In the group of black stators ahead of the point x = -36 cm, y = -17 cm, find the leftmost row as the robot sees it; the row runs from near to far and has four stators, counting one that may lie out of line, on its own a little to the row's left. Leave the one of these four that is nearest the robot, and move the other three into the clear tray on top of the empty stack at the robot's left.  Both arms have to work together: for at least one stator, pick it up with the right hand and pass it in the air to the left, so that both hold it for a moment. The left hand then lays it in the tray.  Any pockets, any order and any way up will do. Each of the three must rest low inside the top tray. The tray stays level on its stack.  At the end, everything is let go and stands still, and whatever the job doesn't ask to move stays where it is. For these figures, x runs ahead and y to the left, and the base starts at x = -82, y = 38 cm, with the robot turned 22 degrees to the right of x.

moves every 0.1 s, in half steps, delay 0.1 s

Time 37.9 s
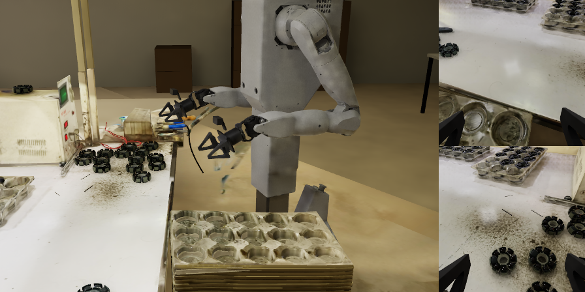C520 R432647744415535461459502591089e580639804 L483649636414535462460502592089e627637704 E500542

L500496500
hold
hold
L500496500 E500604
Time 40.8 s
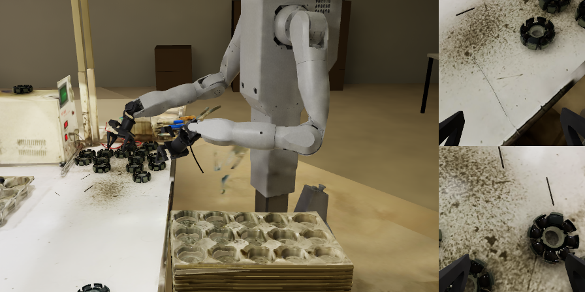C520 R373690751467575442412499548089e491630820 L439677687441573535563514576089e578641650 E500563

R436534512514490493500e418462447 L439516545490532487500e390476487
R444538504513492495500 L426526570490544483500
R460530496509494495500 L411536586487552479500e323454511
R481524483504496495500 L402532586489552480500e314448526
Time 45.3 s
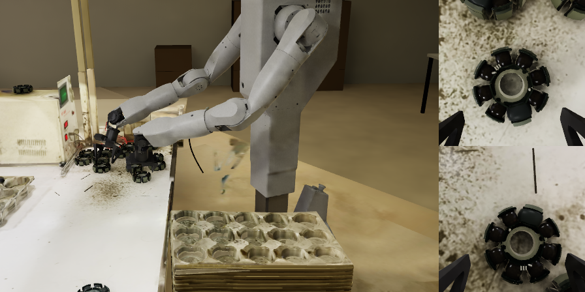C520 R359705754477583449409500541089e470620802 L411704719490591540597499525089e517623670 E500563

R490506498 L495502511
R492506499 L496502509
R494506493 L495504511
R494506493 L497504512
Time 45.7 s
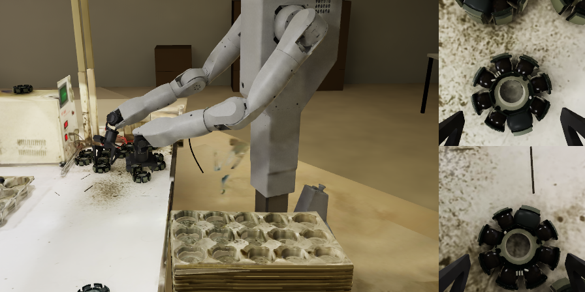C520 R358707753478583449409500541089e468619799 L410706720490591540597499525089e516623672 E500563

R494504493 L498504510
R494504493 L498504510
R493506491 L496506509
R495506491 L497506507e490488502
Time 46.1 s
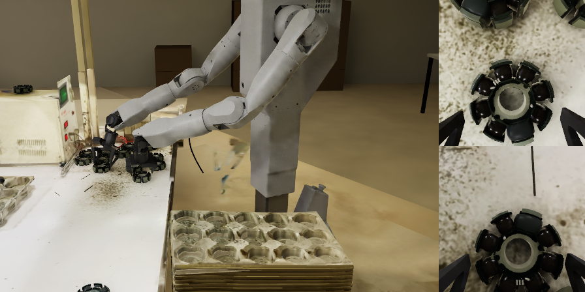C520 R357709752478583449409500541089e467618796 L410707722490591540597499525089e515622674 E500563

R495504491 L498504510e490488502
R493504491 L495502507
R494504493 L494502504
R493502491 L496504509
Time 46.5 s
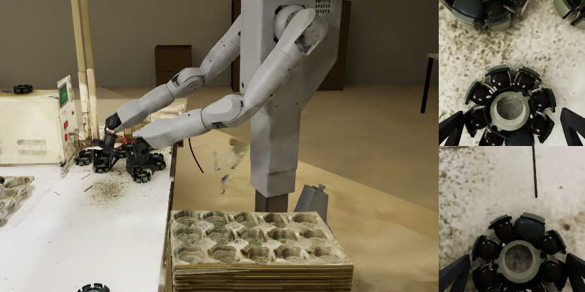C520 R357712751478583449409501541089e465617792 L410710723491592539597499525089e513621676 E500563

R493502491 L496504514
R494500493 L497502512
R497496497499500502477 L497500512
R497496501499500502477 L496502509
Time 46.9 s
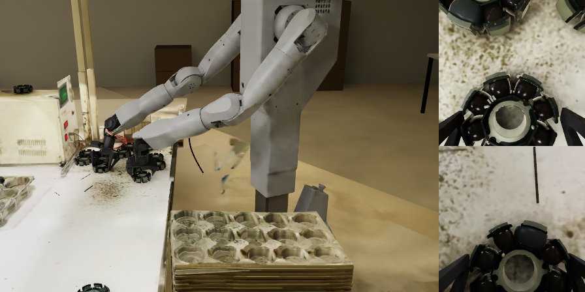C520 R356712749478583449409500541085e463615788 L410711725491591539597499524089e512621678 E500563

R498498504500500500486 L497502507498498499477
R497496501500500500486 L498498506498500499477
R498498504500500500486 L498494504500500500487
L497492501500500500486
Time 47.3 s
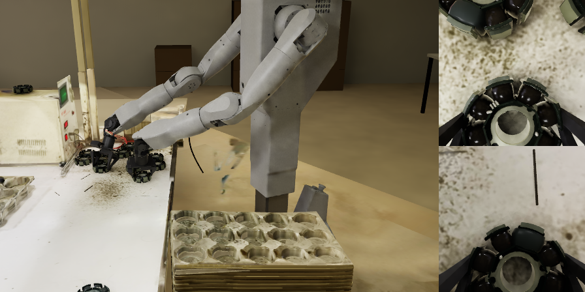C520 R356712749478583449409500540081e463615788 L409712726490592539597500525081e512620680 E500563

R501498503 L500494500500500500486
R501498503 L500494500
R500498504 L498494499
R497494501 L499494502
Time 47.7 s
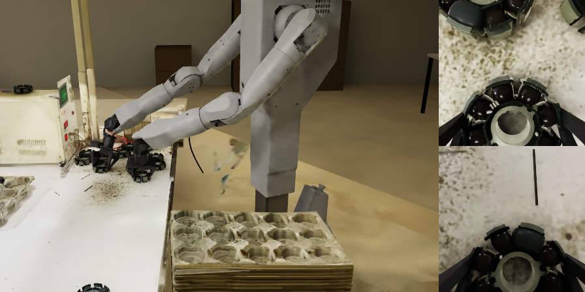C520 R356712749478583449408500540081e463615788 L409712726490592539597500524081e512620680 E500563

R498496504 L500496500
R498496504 L499496497
R499496502 L501496498
R499496502 L501496498
R497494501 L500496500
R497496501 L500496500
R497494501 L500496500
R499496502 L499496497
R500498504 L499496497
R500498504 L500496500
R500498504 L500494500
R498496504 L498494499
R499494502 L499496497
R499496502 L501496498
R497496501 L500494500
R499496502 L501496498
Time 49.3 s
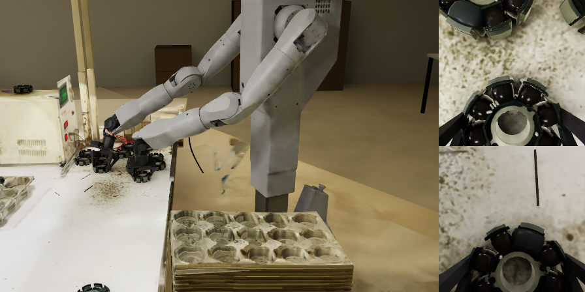C520 R356712749478583449408500540081e463615788 L409712726490592539597500524081e512620680 E500563

R500498504 L500496500
R499498506 L500496500
R497494501 L499494502
R498496504 L499496502
R497496501 L500496500
R497496501 L501496498
R498492504 L499492497
R499488506 L499486502
R497472501 L499472502
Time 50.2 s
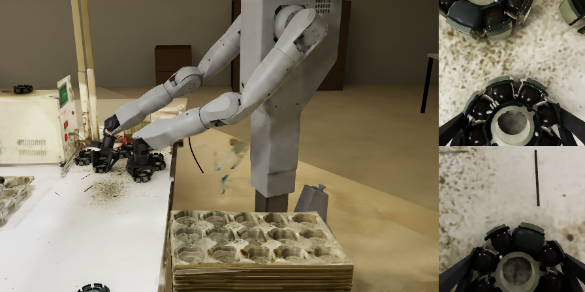C520 R356712748478583449408500540081e464616790 L409712726490592538597500524081e512620679 E500563

R497462503 L498460499
R498444506 L499446493
R497428503497500503490 L502438490
R507418488489496504490 L514434478502496501490
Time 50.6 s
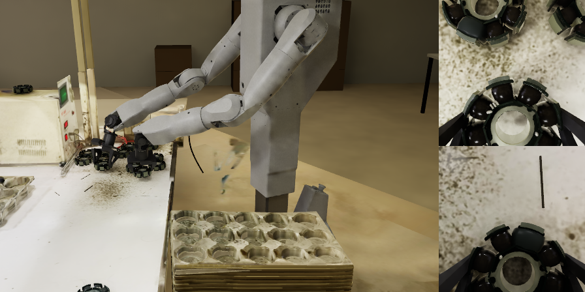C520 R358705747479584450408500540081e469619797 L410703727491592538597500524081e515622673 E500563

R521418476484494506490 L524438465502492501490
R542424457475490507490 L545452441500488500490
R559430445471486507490 L561466424500486500490
R577436429463480510490 L582482407501484498490
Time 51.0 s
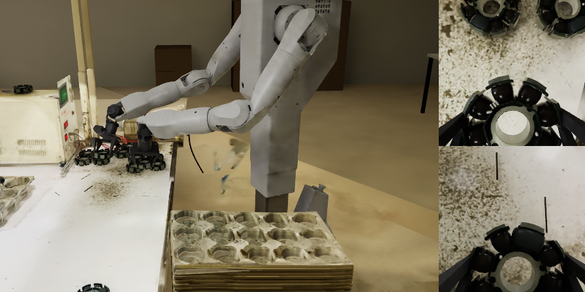C520 R364689739478574436406502534081e477624807 L416692719486592538595502531081e524625659 E500563

R589442414458478512490 L594494393501482498490
R597444407454478511490 L605498384501480498490e622518398
R600446400452476510490 L613498379501478498490e634512403
R603442394450474511490 L617498372500476500490e645506408
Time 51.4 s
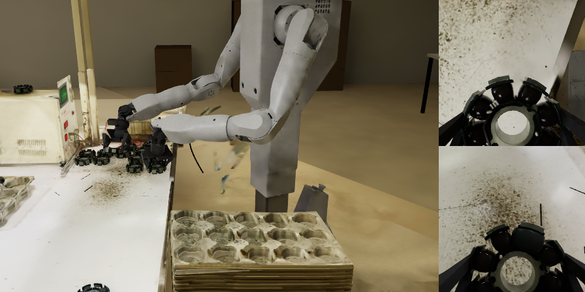C520 R383680722486550415402502517081e488631810 L433692701484592536591500541081e544629643 E500563

R596434393450476511490 L622496365500476500490e653500414
R594434399451478512490 L629500362501476498490e659492420
R594434399451478512490 L634502362501476498490e661484426
R596432400450478511490 L635504364499476497490e659474434
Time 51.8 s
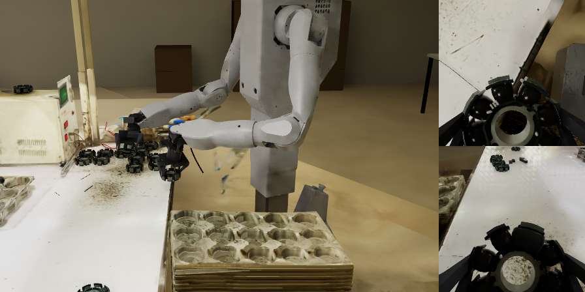C520 R402669702499519402400497500081e498637803 L452692679478591534584500554081e567629631 E500563

R595432397449478513490 L634502366499476497490e656466441
R595432397449478513490 L630500371499476497490e650458450
R591434400450478509490 L629500373501476498490e646450454
R581438409455480509490 L628504377501476498490e639444460
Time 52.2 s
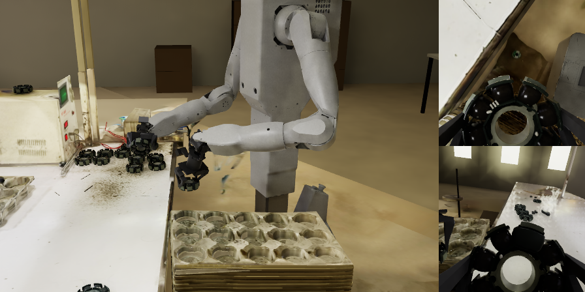C520 R423658683516486402402486486081e504641791 L471692657473591530575500566081e591625622 E500563

R569440416459482509490 L627506378501478498490e633438464
R548444434465488506490 L618516390501480498490e616442474
R535450445472492505490e509494434 L606524400499482497490e599448482
R520464465481494503490 L585534424499486497490e574462491
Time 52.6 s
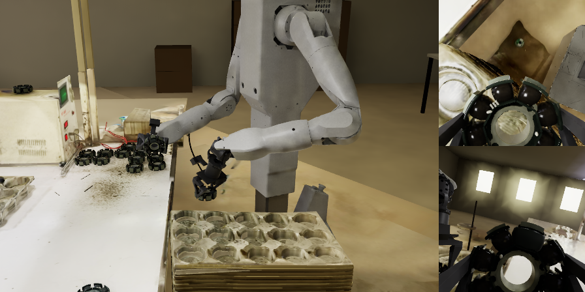C520 R436651669529466411405477478081e507642778 L488694639470591527567500574081e608618618 E500563

R512470477487498501490 L564538447501492498490e548476499
R500476489491500500490 L535536476
R494482498494502499490 L511526494
R491486500 L497512501
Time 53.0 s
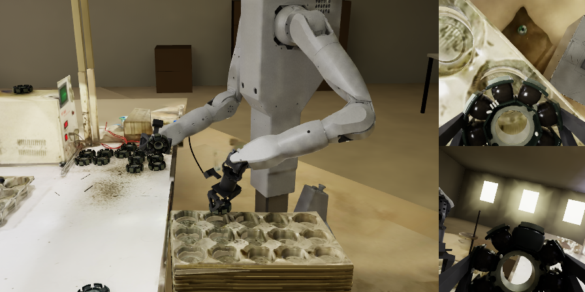C520 R440649666532462413406475477081e508642773 L498702631470592525564499577081e616615618 E500563

R488484501 L495506502
R490484502 L495500502
R490484502 L494496499
R490486502 L492492499
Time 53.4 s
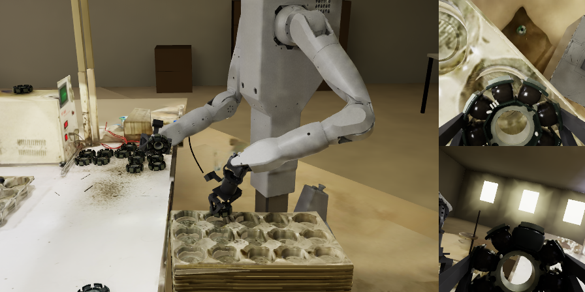C520 R439649666531462413406475477081e508642773 L498704631470592526564499577081e616616619 E500563

R490486502 L492490499
R490484502 L492490499
R490486502 L494492499
R490486502 L494492499
R490484502 L492490499
R490484502 L492490499
R490484502 L494492499
R490484502 L494492499
R490484502 L494492499
R493486501 L494492499
R496490500 L494490499
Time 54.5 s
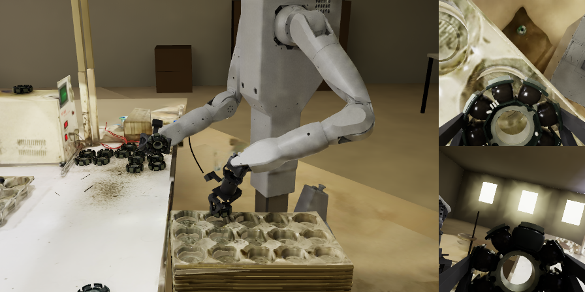C520 R439648666530461413406476478081e508642773 L498704631470592526564499577081e616616619 E500563

R498492499 L494492499
R498494499 L494492499
R500494500 L496492500
R500494500 L496494500
R500496500 L496494498
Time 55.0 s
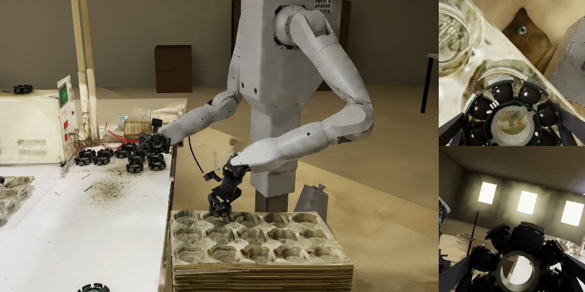C520 R438648666530460413406475478081e508642773 L498704631470592526564499577081e616616619 E500563

L496494498
L498494499
L498494499
L498494499
L498494499
L498494499
L499500497
L497506497
L500510496
L499510497
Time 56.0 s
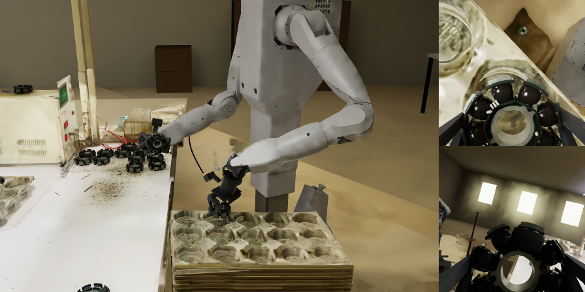C520 R438648666530460413406475478081e508642773 L497705631469592526564500577081e616616619 E500563

L499510497
R500496500 L499510497
L499510497
R500496500 L499512497
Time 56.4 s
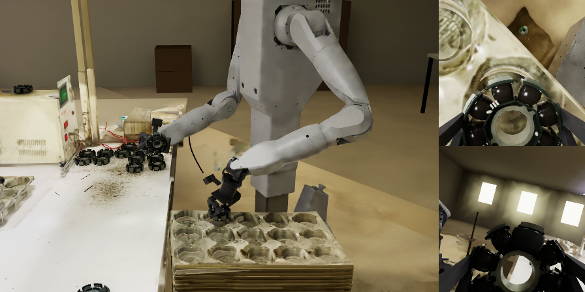C520 R438648666530460413406475478081e508642773 L497707630469592526564499577081e615617619 E500563

R498496499 L499510497
L500510500
R500496500 L500512500
R500496500 L500512500
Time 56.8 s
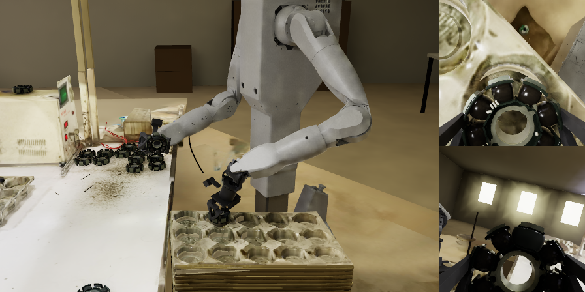C520 R438648666530460413406475478081e508642773 L497710629469592526564500577081e614618620 E500563

R500494500 L500512500
R501494498 L499512502
R500496500 L499510502
R500496500 L501512503
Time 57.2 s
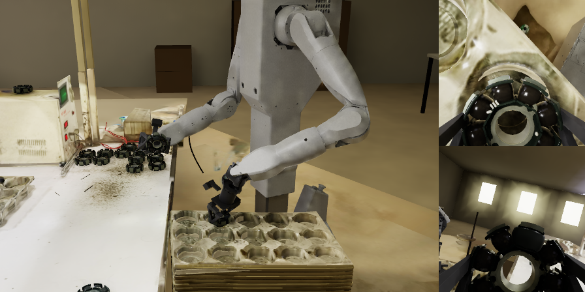C520 R438648666530460413406475478081e508642773 L497713629470592526564500577081e613619621 E500563

R501494498 L499512502
R500494500 L500510500
R500496500 L499510502
R501496498 L500512500
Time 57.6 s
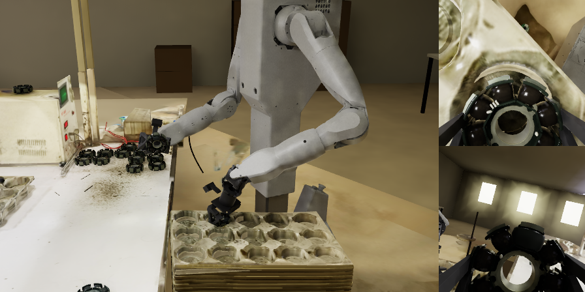C520 R438648666530460413406475478081e508642773 L497715629469592526564499577081e613620622 E500563

R500494500 L500512500
R500494500 L501512503
R500496500 L499512502
R500496500 L499510502
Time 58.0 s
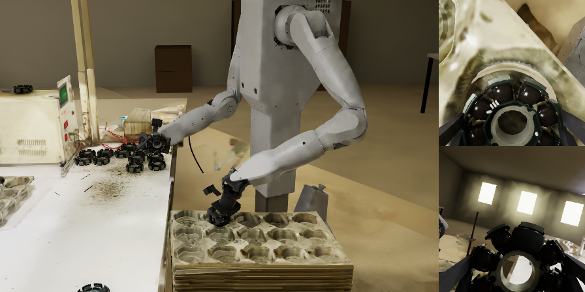C520 R438648666530460413406475478081e508642773 L497718629469592526564500577081e612621623 E500563

R500496500 L499510502
R500494500 L499512502
R500494500 L500512500
R500496500 L502512501
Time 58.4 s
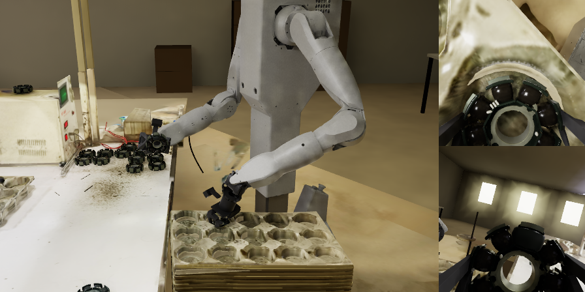C520 R438648666530460413406475478081e508642773 L497720629469591526564500577081e611622624 E500563

R501496498 L504514502
R500494500 L500500500500500500490
R500494500 L500500500
R500496500 L504502502
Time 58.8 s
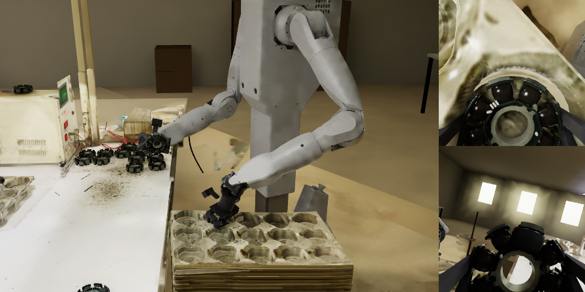C520 R438648666530460413406475478081e508642773 L495720629468591526564501577081e610623624 E500563

R500496500 L506504501
R500494500 L504502502501500498514
R500496500 L505502502501500498510
R500496500 L505502502500500500509
R501494498 L507504503
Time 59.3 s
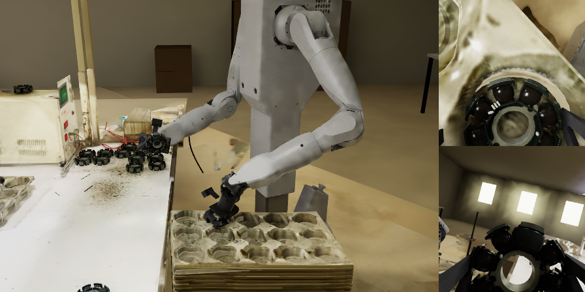C520 R438648666530460413406475478081e508642773 L495720629467591526564501577089e610623624 E500563

R501494498 L510500502
R500496500 L510496502
R500496500 L510484502
R501496498 L510474502
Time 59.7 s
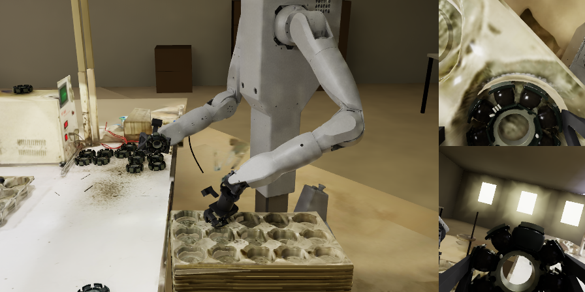C520 R438648666530460413406475478081e508642773 L494718630466590527565502576089e611622623 E500563

R500496500 L510458498
R500494500 L510448498503500497500
R500494500 L505442502511500496500
R500496500 L498440504515498496500
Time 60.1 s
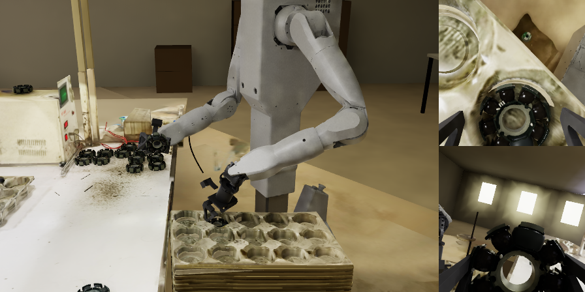C520 R438648666530460413406475478081e508642773 L493708630466589530564499576089e612619621 E500563

R500496500 L484440506525496498500
R500496500 L475442511533498499500
R500494500 L463448514539496500500
R500494500 L452450516545494502500
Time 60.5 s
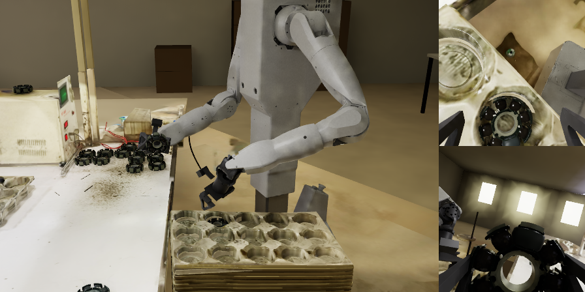C520 R438648666530460413406475478081e508642773 L488695632466581548563481576089e609619619 E500563

R500496500 L445452522551494503500
R500496500 L443454525552496501500
R500496500 L440456522552496501500
R500496500 L438452523553494504500
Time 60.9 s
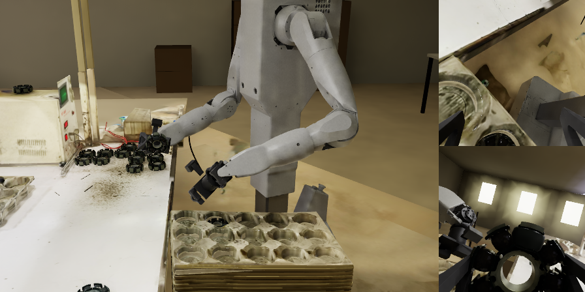C520 R438648666530460413406475478081e508642773 L477685637463557573561456566089e599624622 E500563

R500496500 L438452523553494504500
R500496500 L441454524554494502500
R500496500 L439454524554494502500
R500496500 L439452525554496502500
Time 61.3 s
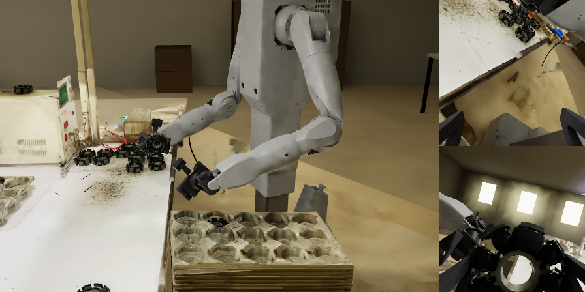C520 R438648666530460413406475478081e508642773 L465674641458524587561436547089e586630628 E500563

R500496500 L440454526554496502500
R500496500 L439452525554496502500
R500496500 L441454529552496501500
R500496500 L442456532550496500500
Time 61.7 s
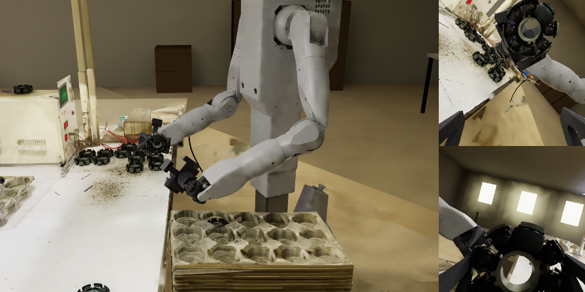C520 R438648666530460413406475478081e508642773 L453664645455490589561424523089e573634637 E500563

R500496500 L451460537544498500500
R500496500 L455464543538498499500e462506531
R500496500 L467472546529500499500e479504523
R500496500 L476482544520500500500
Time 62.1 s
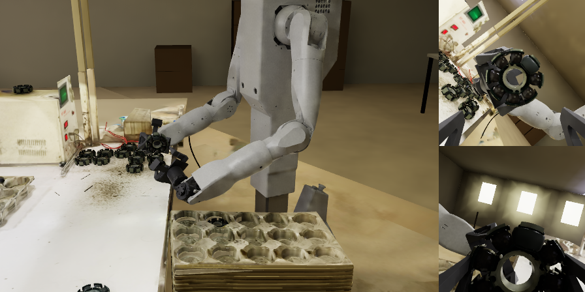C520 R438648666530460413406475478081e508642773 L444655653454466582563422503089e564637644 E500563

R500496500 L485490535512500499500
L490494537508500497500
L498500530
R500496500 L504502521e509496495
